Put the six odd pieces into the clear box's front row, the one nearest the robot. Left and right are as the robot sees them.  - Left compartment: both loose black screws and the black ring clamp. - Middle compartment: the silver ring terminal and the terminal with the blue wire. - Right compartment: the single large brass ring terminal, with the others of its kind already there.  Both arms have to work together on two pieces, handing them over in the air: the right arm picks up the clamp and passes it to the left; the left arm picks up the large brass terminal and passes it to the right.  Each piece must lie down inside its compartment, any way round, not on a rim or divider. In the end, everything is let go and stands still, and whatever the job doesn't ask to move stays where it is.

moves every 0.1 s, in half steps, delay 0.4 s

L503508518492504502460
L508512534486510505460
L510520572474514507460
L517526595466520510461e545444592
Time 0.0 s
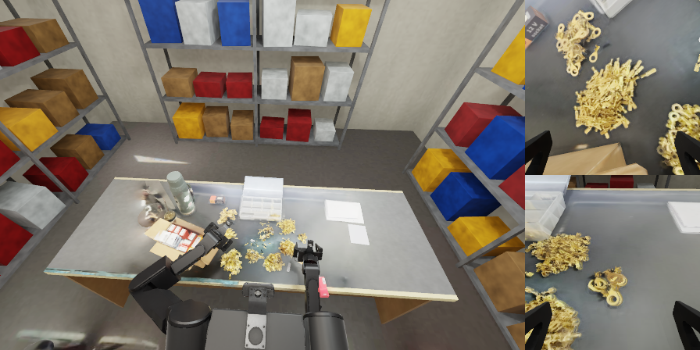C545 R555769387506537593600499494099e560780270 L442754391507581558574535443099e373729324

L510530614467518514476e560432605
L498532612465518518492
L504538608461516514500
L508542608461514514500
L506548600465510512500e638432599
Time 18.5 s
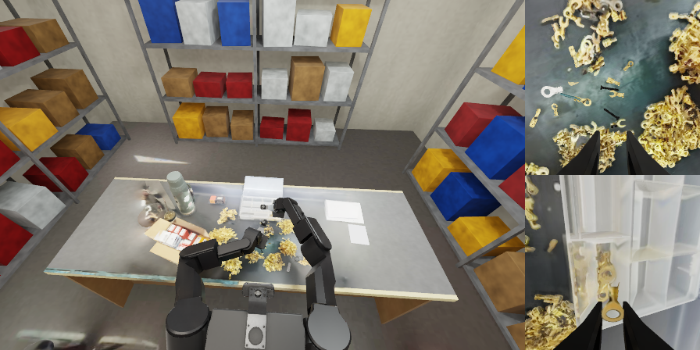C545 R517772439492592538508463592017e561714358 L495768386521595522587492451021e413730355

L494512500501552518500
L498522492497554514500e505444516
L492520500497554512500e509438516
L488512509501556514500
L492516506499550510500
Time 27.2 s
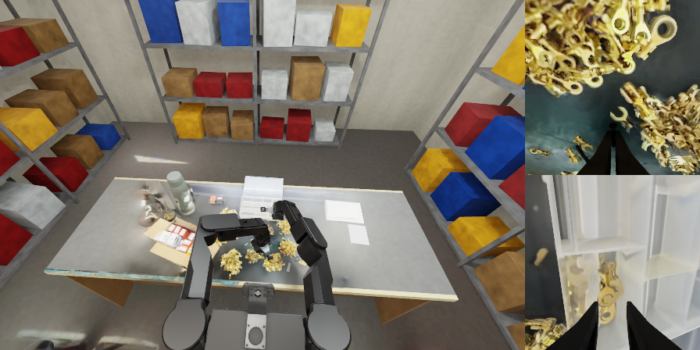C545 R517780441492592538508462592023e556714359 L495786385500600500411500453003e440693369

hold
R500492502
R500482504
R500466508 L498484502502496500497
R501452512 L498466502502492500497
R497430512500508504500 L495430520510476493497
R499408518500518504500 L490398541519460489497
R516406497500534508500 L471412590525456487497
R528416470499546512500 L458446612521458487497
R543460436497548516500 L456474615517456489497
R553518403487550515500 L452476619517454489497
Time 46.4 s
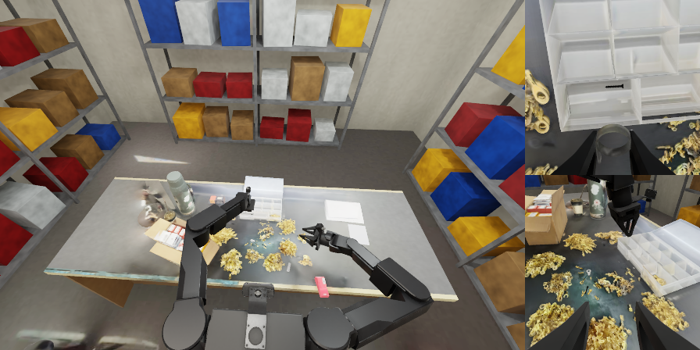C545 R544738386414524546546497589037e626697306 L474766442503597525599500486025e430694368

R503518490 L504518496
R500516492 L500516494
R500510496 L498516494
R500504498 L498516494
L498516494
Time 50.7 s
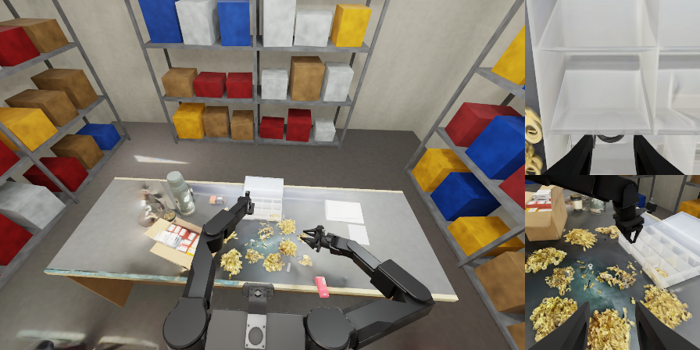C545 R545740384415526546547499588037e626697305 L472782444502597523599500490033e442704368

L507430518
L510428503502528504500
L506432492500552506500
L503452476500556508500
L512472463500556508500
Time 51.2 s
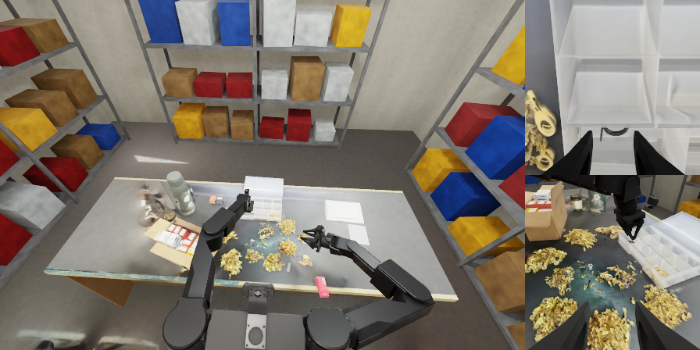C545 R545740384415526546547499588037e626697305 L471777446501598522600501491033e441701369

L529492446498560506485
L535496440496560506485
L529492444498560508493
L525490451500558508500e480490497
L525490449498558508500e484494497
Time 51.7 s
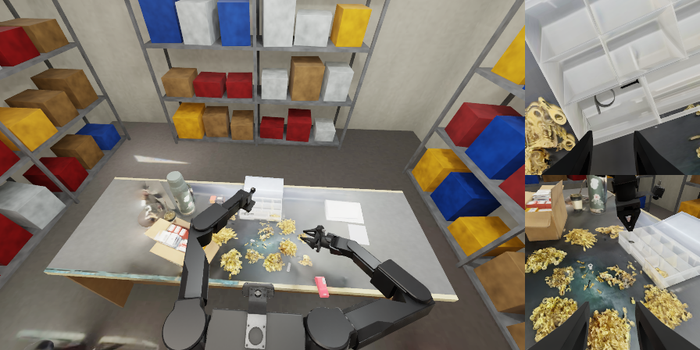C545 R545740384415526546547499588037e626697305 L474768439506598518586505448029e432693369

L531492446496556502500
L531494446498556504500
L529496446498556506500
L525494451498556508500
L529490452500558506500
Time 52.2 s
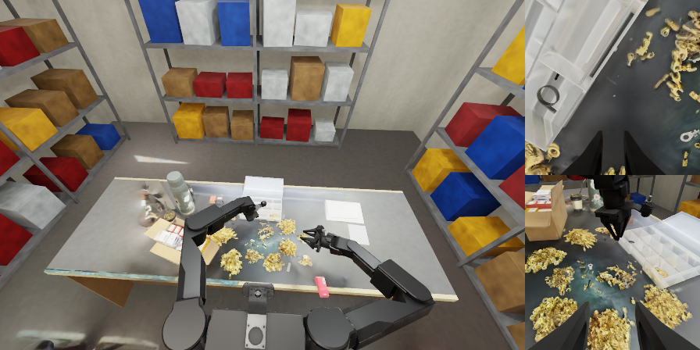C545 R545740384415526546547499588037e626697305 L481770424507599511544507411017e427691368

L539490450500560506500
L549492443498560506500
L551492443498562506500
L547492443498562508500
L541506452500554506500e534510504
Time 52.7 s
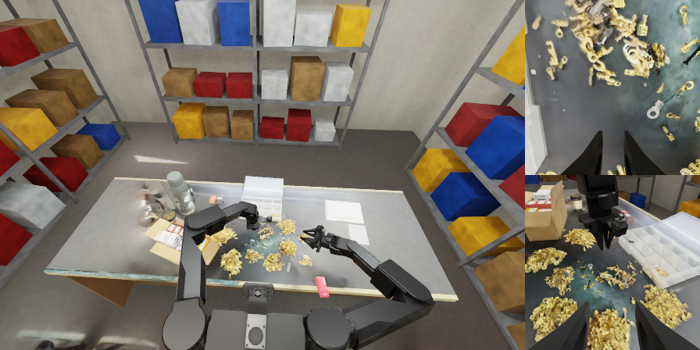C545 R545740384415526546547499588037e626697305 L485772410505600504494504400017e428689368

L542522456500548504500e532526502
L538538466496526498500
L533554474496510498500
L523538489
L518518499
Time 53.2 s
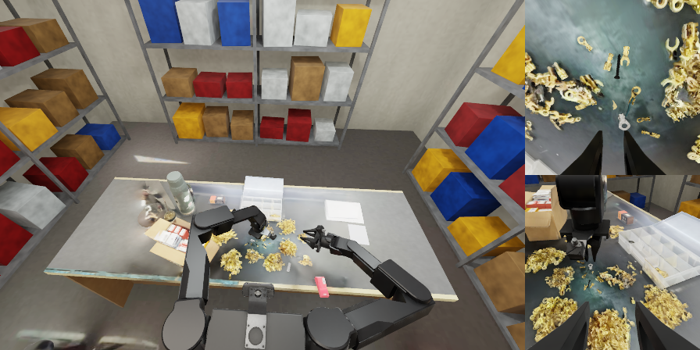C545 R545740384415526546547499588037e626697305 L491774397498600501442500418017e435690369

L518502505
L520498501
L522498499
L522498499
L522496499
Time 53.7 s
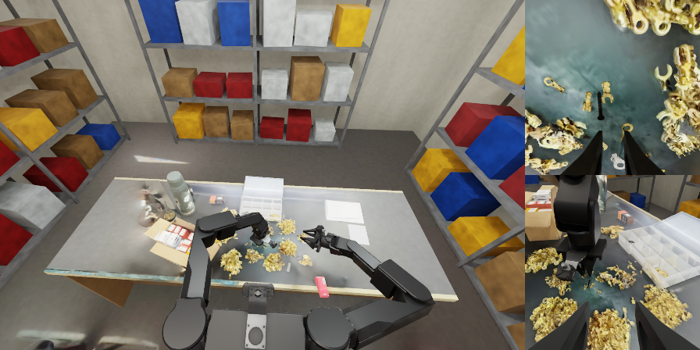C545 R545740384415526546547499588037e626697305 L492783393497600499439498421017e437696369

L520496499
L514498497
L506500500
hold
hold
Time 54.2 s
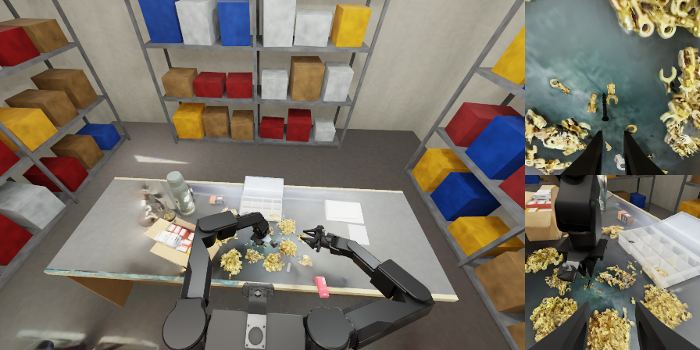C545 R545740384415526546547499588037e626697305 L494783394498600499438498421017e438696369

hold
hold
hold
L500506498
L500512498
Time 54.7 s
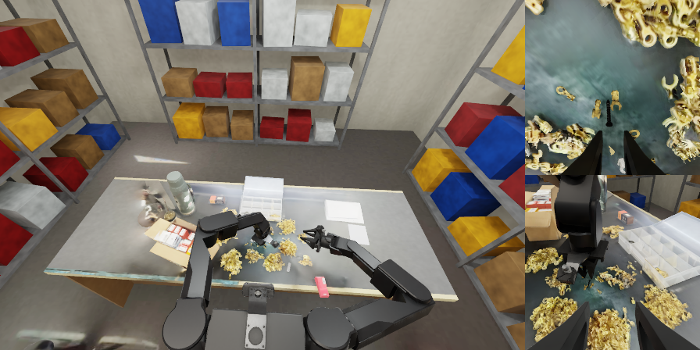C545 R545740384415526546547499588037e626697305 L495783393499600499438499421017e439696369

L500512496
L500512496
L500512500
L500512498
L502512498
L502506500
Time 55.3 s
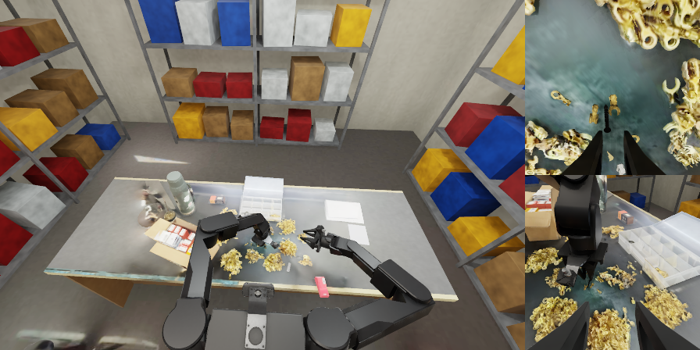C545 R545740384415526546547499588037e626697305 L495785393498600499438499422017e439698369

L500504500
hold
L500504500
L500504500
L500504500
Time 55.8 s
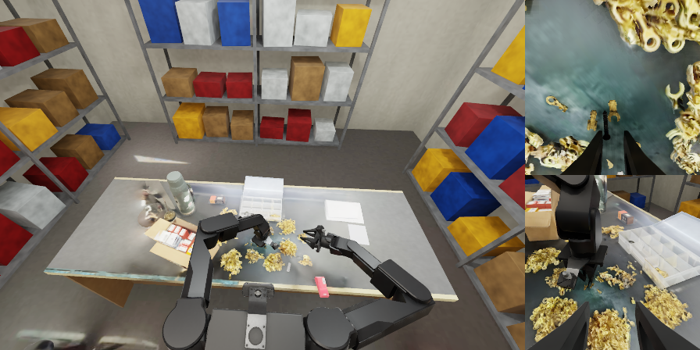C545 R545740384415526546547499588037e626697305 L495786393498600499438499422017e439699369

hold
hold
L500502500500498500483
L500502502500498500483
L498502498500500500495
hold
L498502496
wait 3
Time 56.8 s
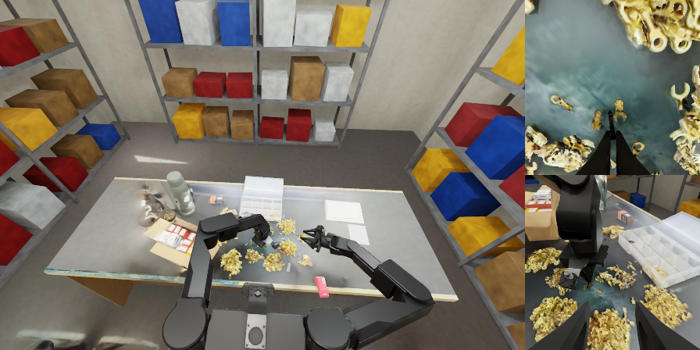C545 R545740384415526546547499588037e626697305 L495786393499600500439499421004e438698369

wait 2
L498480500500498500496
L498458500502494498496
L489424525514484495496
L475396553524472493496
L457410593528472490496
L452444609526474491496
L448468615522470493496
L441472623522468493496
L439468626522466493496
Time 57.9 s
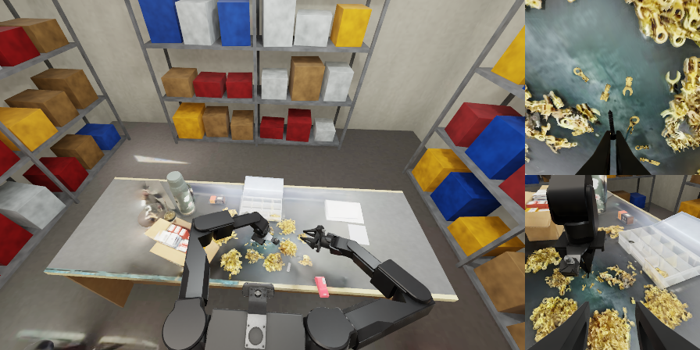C545 R545740384415526546547499588037e626697305 L494776396502600507450507414004e433694369

L435468626522466493496
L437468626522466493496e500500500
L439468624522466493496e512502501
L463494584514476491496
L483518551510486497496
